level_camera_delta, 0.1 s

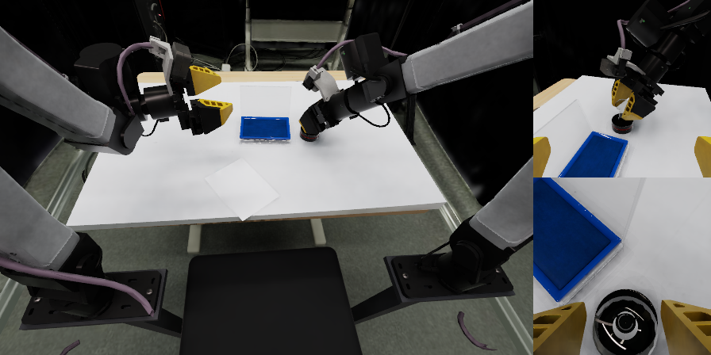R 127 403 491, -48 75 46, 70 0 72, 49. L -81 285 416, 94 2 34, 34 -2 -94, 93. Camera 462, 3 80 60, 100 -3 0

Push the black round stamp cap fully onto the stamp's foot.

R506498500499503500522 L500500500500500500501
